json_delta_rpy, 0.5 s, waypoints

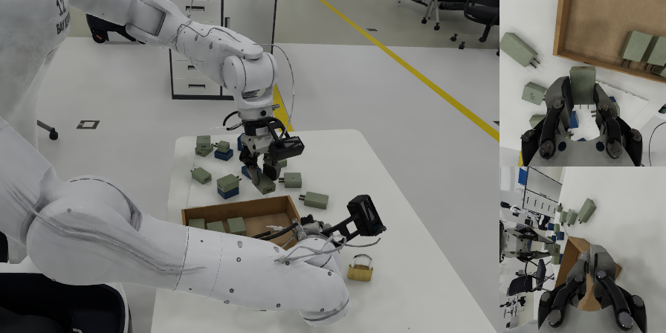R 543 -86 73, 28 88 -39, 38 -47 -79, 0. L 460 74 85, 10 -27 -96, -93 -37 1, 35. Camera 344 -656 612, 10 83 -55, 99 -12 0

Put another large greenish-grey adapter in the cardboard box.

{"right": {"position": {"x": -5.1, "y": -1.4, "z": -7.8}, "rotation": {"roll": -0.7, "pitch": 1.1, "yaw": 0.2}}, "left": {"position": {"x": -24.8, "y": -82.9, "z": 5.5}, "rotation": {"roll": 0.1, "pitch": -0.7, "yaw": -16.3}, "grip": 0.16}}
